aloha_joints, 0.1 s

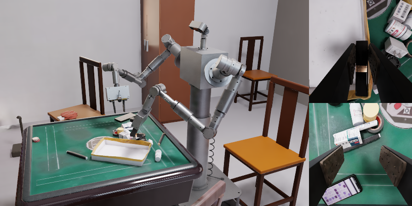R joints 140 -92 -90 -80 41 113 -53, 476 -147 130, 0 28 -96, 100 -1 0, 54. L joints 59 106 -70 -103 -15 96 -11, 472 165 104, 33 -27 -90, -62 -79 0, 17. Camera 902 1674 862, -33 -88 -34, -94 35 0
[1.022, 1.848, -1.214, -1.799, -0.257, 1.679, -0.193, 0.22, 2.448, -1.608, -1.567, -1.399, 0.724, 1.966, -0.930, 0.69]

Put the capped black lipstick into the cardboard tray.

[1.091, 1.813, -1.242, -1.811, -0.259, 1.636, -0.169, 0.14, 2.589, -1.674, -1.659, -1.256, 0.634, 1.967, -0.878, 0.68]
